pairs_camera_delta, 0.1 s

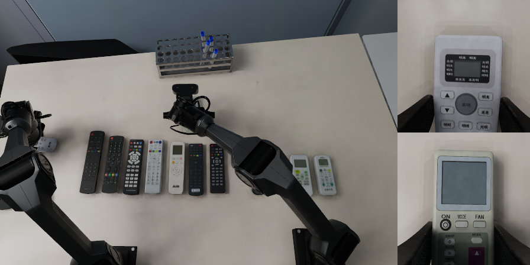R -28 -57 976, 5 -2 100, 100 0 -5, 49. L -543 34 947, -22 36 91, 10 -91 39, 53. Camera 886, -4 -40 -92

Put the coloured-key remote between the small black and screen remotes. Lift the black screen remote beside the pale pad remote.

R: position x=+0 y=-10 z=-33 rotation rx=-0.1 ry=-0.5 rz=-0.2 grip=-15 | L: position x=+8 y=-11 z=-23 rotation rx=+0.0 ry=+0.5 rz=+0.9 grip=-15
